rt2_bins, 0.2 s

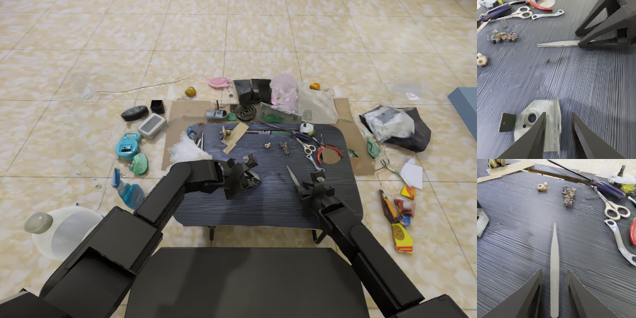R 477 -173 17, 79 29 -54, 36 -93 1, 27. L 483 -18 41, 20 -74 -65, -96 -27 1, 27. Base. Camera 217 24 633, 50 0 -86, 0 -100 0

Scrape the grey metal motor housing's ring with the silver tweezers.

0 131 131 143 127 129 130 183 123 125 138 126 128 125 182 128 128 128
